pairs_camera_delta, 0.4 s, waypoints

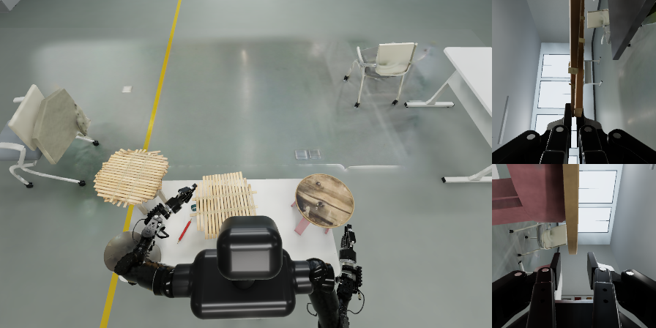R 505 316 1201, 23 -83 51, 2 -52 -85, 31. L -262 116 1243, 67 -63 39, 0 52 85, 7. Camera 1431, 2 -52 -85

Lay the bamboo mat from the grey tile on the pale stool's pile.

R: position x=+0 y=+0 z=+0 grip=+1 | L: position x=-131 y=+20 z=-37 rotation rx=-0.5 ry=-13.2 rz=-23.2 grip=-7
